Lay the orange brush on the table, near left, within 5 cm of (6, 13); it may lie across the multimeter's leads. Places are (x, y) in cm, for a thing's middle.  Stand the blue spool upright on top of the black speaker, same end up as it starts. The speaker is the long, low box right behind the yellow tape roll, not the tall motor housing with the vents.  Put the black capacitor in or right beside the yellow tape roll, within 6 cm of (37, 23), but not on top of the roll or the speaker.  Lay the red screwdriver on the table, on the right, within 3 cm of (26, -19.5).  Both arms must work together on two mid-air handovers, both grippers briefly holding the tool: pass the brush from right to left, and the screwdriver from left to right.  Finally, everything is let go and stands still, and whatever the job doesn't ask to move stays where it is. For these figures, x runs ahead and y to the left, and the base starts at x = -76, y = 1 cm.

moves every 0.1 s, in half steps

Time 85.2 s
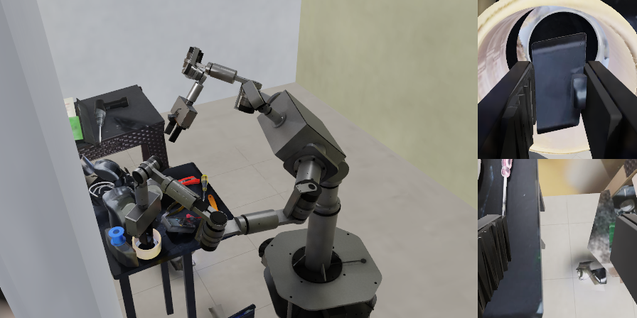C535 R430780693449583477460500592059e448736774 L425800555494599512543491590024e490748517

L500518500
L498524502
L500522502
L500522502
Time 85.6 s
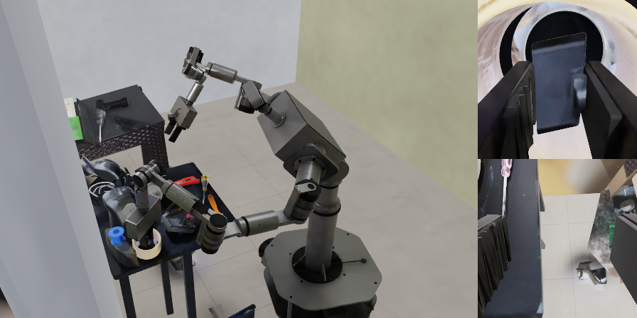C535 R430780693449583477460500592059e448736774 L425805555494599513543491590024e490750517

L499524504
L500514502500500500514
L500504500500500500508
hold
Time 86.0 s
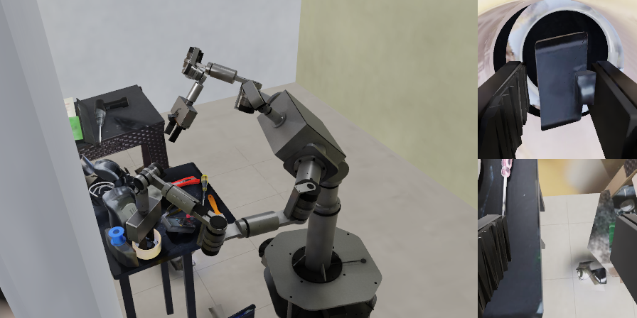C535 R430780693449583477460500592059e448736774 L425807556494599513543491590034e490751516

hold
hold
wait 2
L503470496
L504440493
